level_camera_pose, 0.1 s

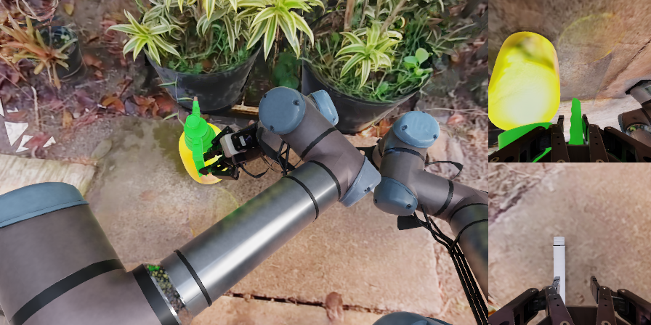R 337 812 266, 2 100 -1, -73 1 -69, 52. L -95 671 264, -82 55 -16, 8 -17 -98, 32. Camera 867, 0 93 37, 100 0 0
R584703317502600499427501431052 L476668316418555484508483402032

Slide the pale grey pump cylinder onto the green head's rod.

R589702316502600499427501431051
